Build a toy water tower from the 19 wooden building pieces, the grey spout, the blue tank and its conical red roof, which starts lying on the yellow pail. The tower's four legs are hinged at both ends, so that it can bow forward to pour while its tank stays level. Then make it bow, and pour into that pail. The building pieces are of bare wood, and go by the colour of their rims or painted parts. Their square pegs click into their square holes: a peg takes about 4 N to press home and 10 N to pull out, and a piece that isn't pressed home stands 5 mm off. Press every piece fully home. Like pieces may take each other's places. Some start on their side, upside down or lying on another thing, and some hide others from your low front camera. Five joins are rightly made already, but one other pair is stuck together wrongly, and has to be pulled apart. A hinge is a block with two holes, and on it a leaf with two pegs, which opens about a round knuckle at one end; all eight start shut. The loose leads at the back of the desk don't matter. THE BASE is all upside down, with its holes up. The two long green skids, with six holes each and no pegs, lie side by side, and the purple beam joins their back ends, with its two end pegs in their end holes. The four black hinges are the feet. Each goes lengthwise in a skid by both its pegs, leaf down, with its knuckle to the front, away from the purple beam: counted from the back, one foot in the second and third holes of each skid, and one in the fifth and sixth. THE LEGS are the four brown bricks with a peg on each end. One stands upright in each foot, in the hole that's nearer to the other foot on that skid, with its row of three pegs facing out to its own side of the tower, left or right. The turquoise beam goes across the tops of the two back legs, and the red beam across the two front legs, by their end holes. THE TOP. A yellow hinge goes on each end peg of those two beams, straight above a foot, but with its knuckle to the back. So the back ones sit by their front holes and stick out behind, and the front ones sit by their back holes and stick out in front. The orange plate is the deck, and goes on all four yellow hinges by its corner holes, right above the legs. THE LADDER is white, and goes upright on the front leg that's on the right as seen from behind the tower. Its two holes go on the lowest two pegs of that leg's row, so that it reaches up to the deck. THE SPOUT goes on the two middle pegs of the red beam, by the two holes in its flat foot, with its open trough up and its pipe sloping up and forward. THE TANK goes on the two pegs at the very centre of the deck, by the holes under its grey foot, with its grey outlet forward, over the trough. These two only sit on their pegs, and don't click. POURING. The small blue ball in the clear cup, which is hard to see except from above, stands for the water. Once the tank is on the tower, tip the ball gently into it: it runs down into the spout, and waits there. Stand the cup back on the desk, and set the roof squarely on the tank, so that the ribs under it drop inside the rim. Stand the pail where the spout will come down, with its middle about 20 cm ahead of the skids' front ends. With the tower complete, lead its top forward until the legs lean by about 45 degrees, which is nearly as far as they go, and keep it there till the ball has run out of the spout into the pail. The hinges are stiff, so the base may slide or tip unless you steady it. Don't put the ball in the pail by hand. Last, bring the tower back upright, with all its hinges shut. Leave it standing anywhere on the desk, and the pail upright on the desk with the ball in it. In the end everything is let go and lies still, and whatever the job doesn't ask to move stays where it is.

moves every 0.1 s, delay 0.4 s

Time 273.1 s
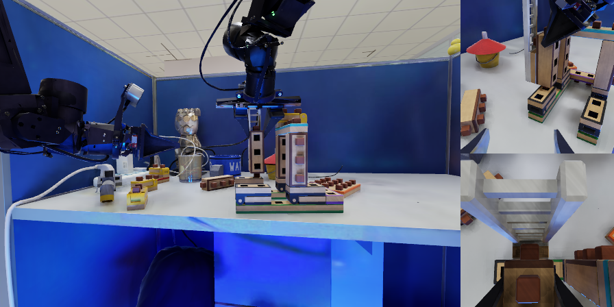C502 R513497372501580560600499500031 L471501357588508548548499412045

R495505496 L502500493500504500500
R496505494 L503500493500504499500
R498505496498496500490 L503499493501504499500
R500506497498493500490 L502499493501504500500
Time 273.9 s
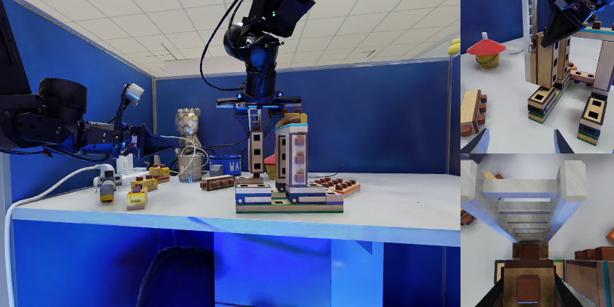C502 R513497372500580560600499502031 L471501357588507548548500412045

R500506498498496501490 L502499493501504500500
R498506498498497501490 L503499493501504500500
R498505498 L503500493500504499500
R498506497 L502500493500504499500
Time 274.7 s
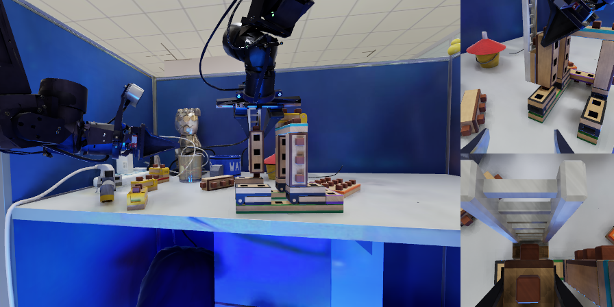C502 R513497372501580560600499499031 L471501357588507548548500412045

R498505498 L502500493500504500500
R498505497 L502499493501504500500
R498505497 L503499493501504500500
R498505497 L503499493501504499500
R498505497 L502499493501504499500
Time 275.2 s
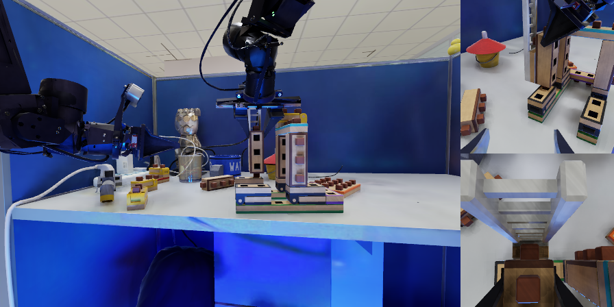C502 R513497372501580560600499499031 L471501357588508548548499412045

R498505497 L502499493501504500500
R498505497 L503501493500504500500
R498505497 L503501493500504500500
R498505497 L502500493500504500500
R498505497 L502500493500504500500
R498505497 L502500493500504500500
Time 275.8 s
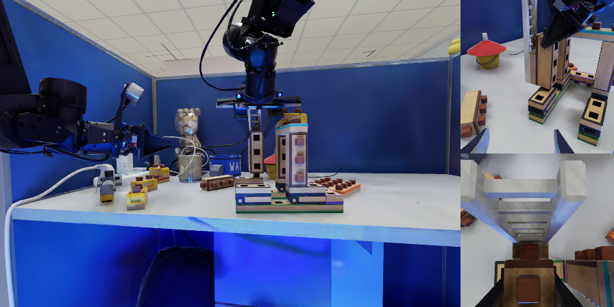C502 R513497372501580560600499499031 L471501357588507548548500412045

R498504498 L503500493501504500500
R498505498 L503499493501504500500
R498505497 L502499493501504499500
R498504497 L502500493501504499500
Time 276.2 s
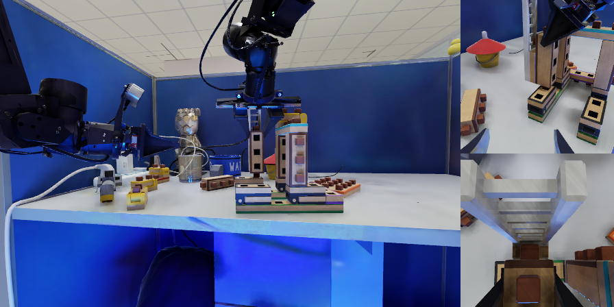C502 R513497372501580560600499499031 L471501357588508548548499412045

R498504498 L503499493501504500500
R498505498 L503500493500504500500
R498505497 L502501493499504500500
R498504497 L502500493500504500500
R498505498 L503500493500504500500
R498505498 L502499493501504499500
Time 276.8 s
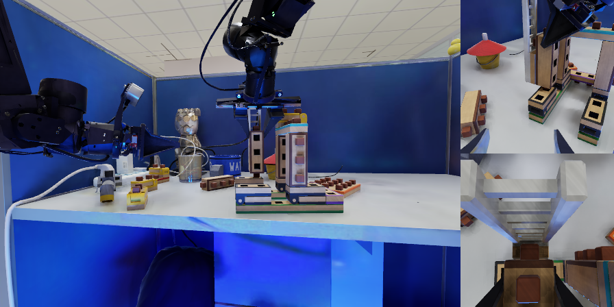C502 R513497372501580560600499499031 L471501357588507548548500412045

R498504497 L502499493501504499500
R498505497 L503499493501504500500
R498505498 L503500493500504500500
R499504498 L502501493500504500500
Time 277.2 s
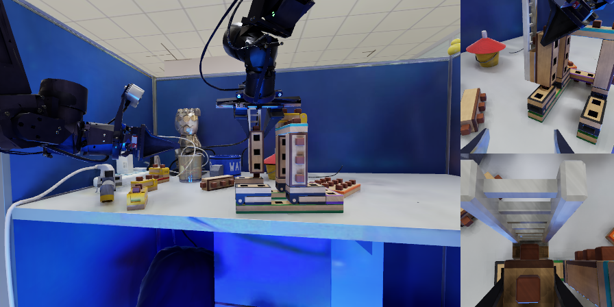C502 R513497372501580560600499499031 L471501357588508548548499412045

R498505497 L502500493500504500500
R498505497 L502500493500504500500
R499503498 L503500493500504500500
R500500499499499500490 L503499493501504500500
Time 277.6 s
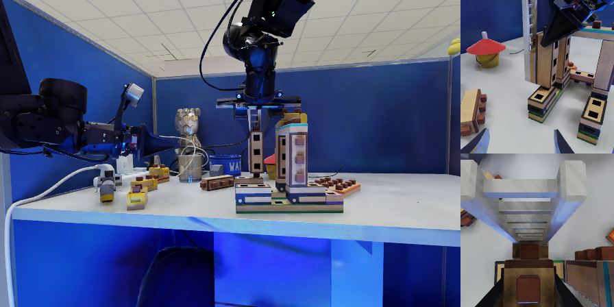C502 R513497372501580560600499499031 L471501357588508548548500412045

R499499499 L502499493501504499500
R499498498499499501490 L502499493501504499500
R499499498 L503499493501504500500
L503500493500504500500
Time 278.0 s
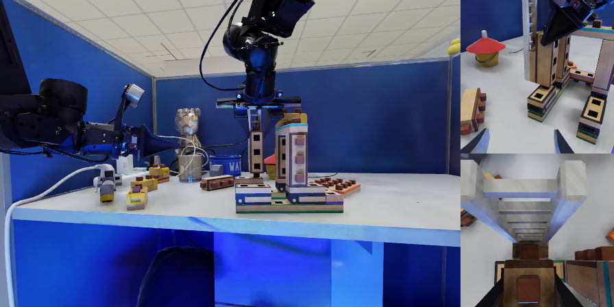C502 R513497372501580560600499499031 L471501357588508548548499412045

R499499499 L502501493500504500500
L502500493500504500500
R499499498 L503499493501504500500
R499499498 L503499493501504500500
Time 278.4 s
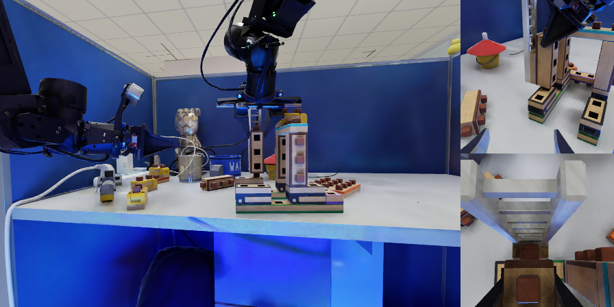C502 R514497372500580560600500499031 L471501357588508548548500412045

R500499499 L502499493501504500500
L502499493501504499500
R499499498 L503499493501504499500
R499499498 L503499493501504500500
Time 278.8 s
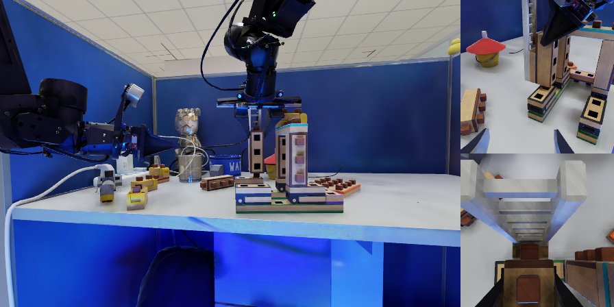C502 R514497372500580560600500499031 L471501357588508548548499412045

L502501493500504500500
L502501493499504500500
L503500493500504500500
L503500493500504500500
L502499493501504500500
L502499493501504500500
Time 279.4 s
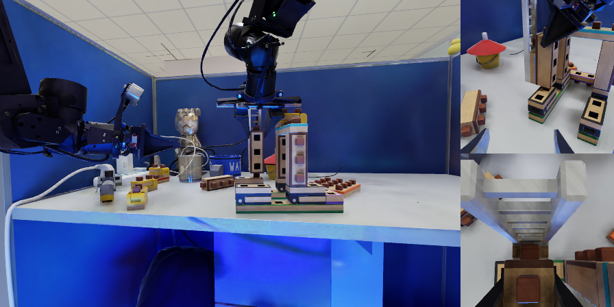C502 R514497372500580560600500499031 L471501357588507548548500412045

L503499493501504499500
L503499493500504499500
L502499493501504500500
L502501493500504500500
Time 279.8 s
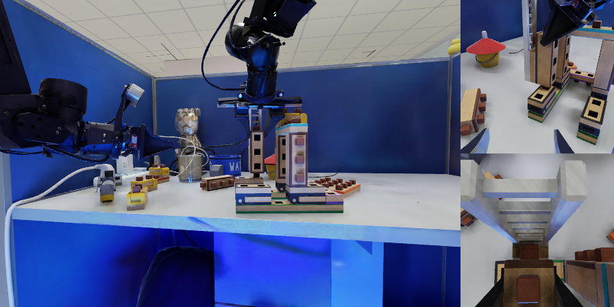C502 R514497372500581559600501499031 L471501357588508548548499412045

L503501493500504500500
L503500493500504500500
L502500493500504500500
L502500493500504500500
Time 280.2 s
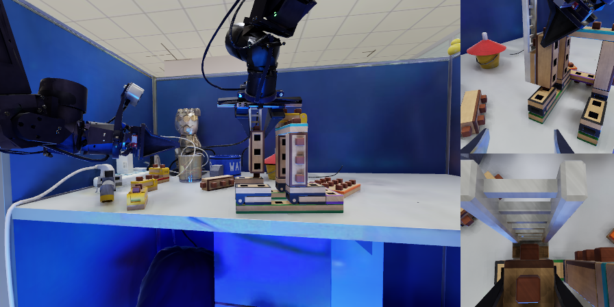C502 R514497372500581559600501499031 L471501357588508548548500412045

L503499493501504500500
L503499493501504499500
R497501500500499499490 L502499493501504499500
R495502499 L502499493501504500500
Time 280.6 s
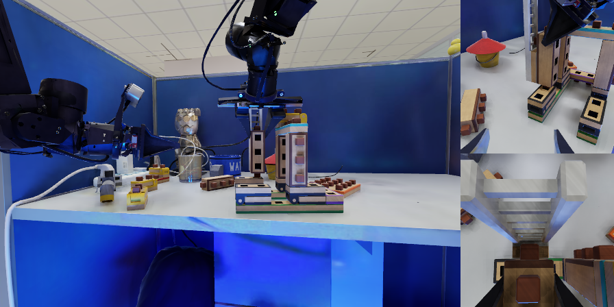C502 R514497372500581559600500499031 L471501357588508548548499412045

R495503498 L502501493500504500500
R495504499499499500490 L503501493500504500500
R497504499 L503500493500504500500
R499504498 L502500493500504500500
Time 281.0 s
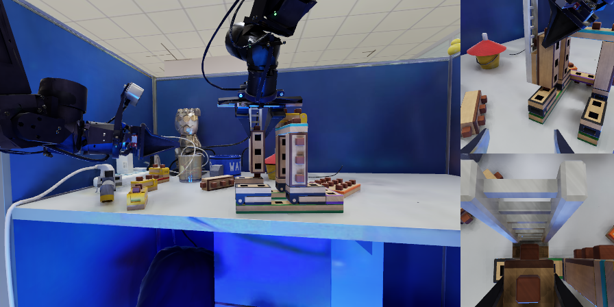C502 R514497372500581559600500500031 L471501357588507548548500412045

R500504499 L502500493500504500500
R500504500 L502499493501504500500
R499504501 L503499493501504500500
R497504501 L503499493501504499500
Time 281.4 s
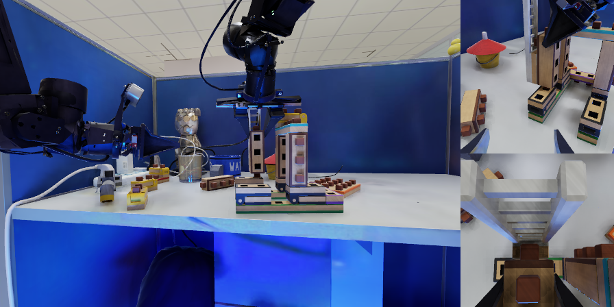C502 R513497371501581559600499500031 L471501357588508548548499412045

R495504500 L502499493501504499500
R495504499 L503499493501504500500
R497504499499497501490 L503501493500504500500
R499504499499494501490 L502501493500504500500
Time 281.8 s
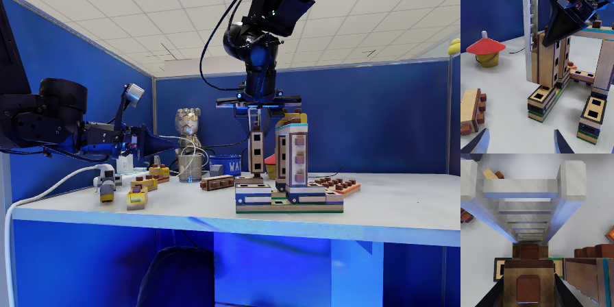C502 R513497371501581559600498501031 L471501357588508548548500412045

R498505500499501501490 L502500493500504500500
R496504499499509502490 L503500493500504500500
R499504499499506501490 L503500493500504500500
R499505499499498501490 L502500493501504500500
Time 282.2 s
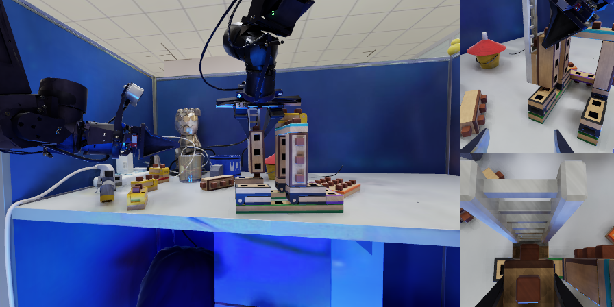C502 R513497371500581559600498503031 L471501357588507548548500412045

R500505500499497501490 L502499493501504500500
R498504500499497502490 L502499493501504499500
R497505499 L502499493501504499500
R497505499 L503499493501504500500
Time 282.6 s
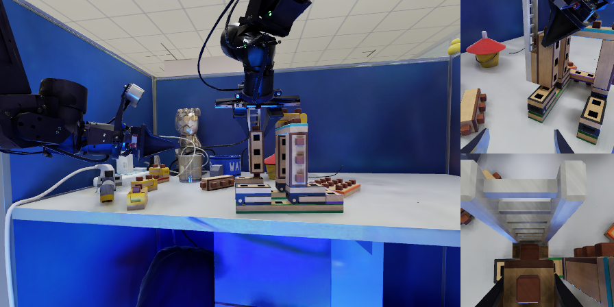C502 R513497371502580559600498499031 L471501357588508548548499412045

R497504499 L503501493500504500500
R497504499 L502501493499504500500
R497505499 L502500493500504500500
R497505499 L503500493500504500500
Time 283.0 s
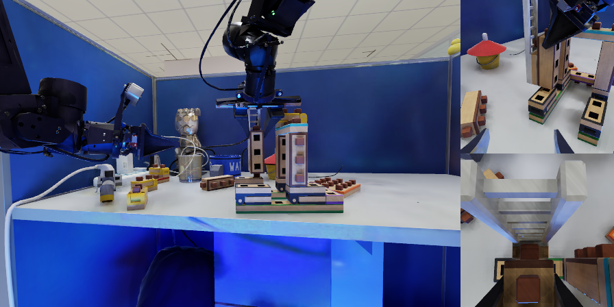C502 R513497371501580560600498501031 L471500357588507548548500412045

R497505499 L503499493501504499500
R496504499 L502499493501504499500
R496504499 L502499493501504500500
R497505499 L502501493500504500500
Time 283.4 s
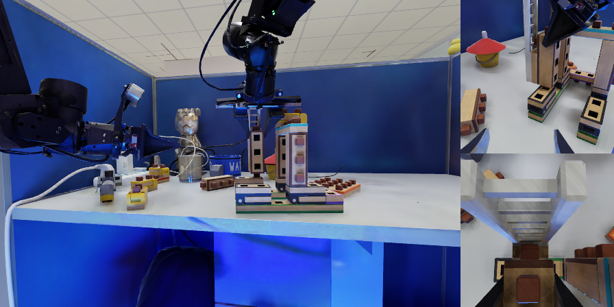C502 R513497371501580560600498501031 L471501357588508548548499412045

R497505499 L503501493499504500500
R497504499 L503500493500504500500
R497504499 L502500493500504500500
R497505499 L502499493501504500500
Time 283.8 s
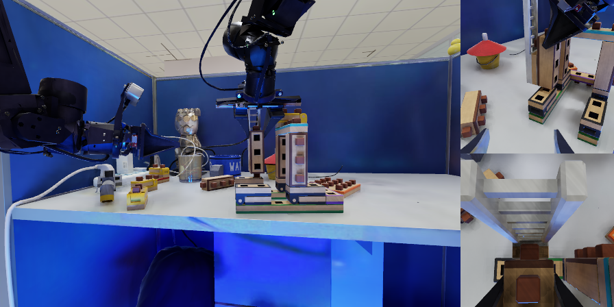C502 R513497371501580560600498501031 L471501357588507548548500412045

R497505499 L502499493501504499500
R497504499 L503499493501504499500
R496505499 L503499493501504500500
R496505499 L502501493500504500500
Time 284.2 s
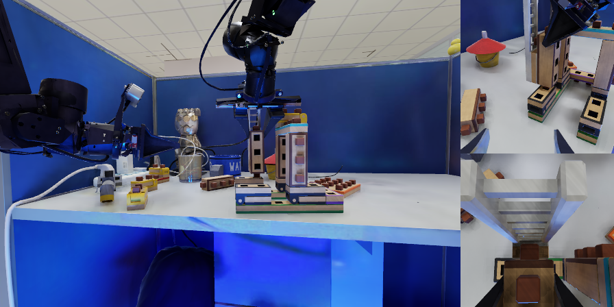C502 R513497371501580560600498501031 L471501357588508548548500412045

R497504499 L502501493500504500500
R497504499 L503500493500504500500
R497505499 L503500493500504500500
R497505499 L502500493500504500500
R497504499 L502500493501504500500
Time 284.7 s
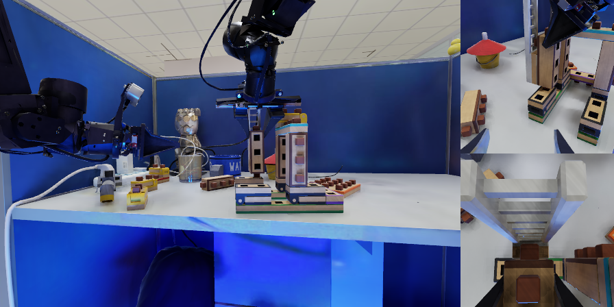C502 R513497371501580560600498501031 L471501357588507548548500412045

R497505499 L503499493501504500500
R497505499 L503499493501504499500
R498503500 L502499493501504499500
R498502501498500502490 L502499493501504500500
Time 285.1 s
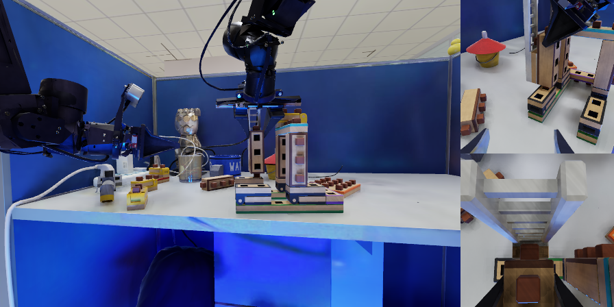C502 R513497371501580560600498501031 L471501357588508548548499412045

R497504501 L503501493500504500500
R496505501 L503501493499504500500
R498505499 L502500493500504500500
R499505497 L502500493500504500500
R501505498 L503499493501504499500
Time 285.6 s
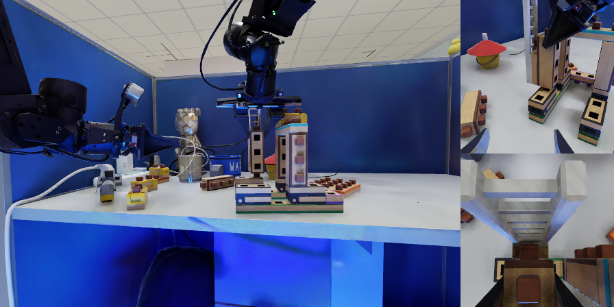C502 R513497371500581559600499501031 L471501357588507548548500412045

R504505500 L503499493501504499500
R502505502 L502499493501504500500
R499505502 L502501493500504500500
R497505501 L503501493500504500500
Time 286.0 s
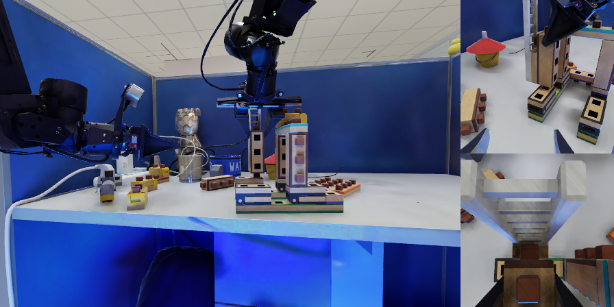C502 R513497371500581559600499501031 L471501357588508548548499412045

R495505500 L503500493500504500500
R497505499499497500490 L502500493500504500500
R500506499499494500490 L502500493500504500500
R499506499499501500490 L502499493501504500500
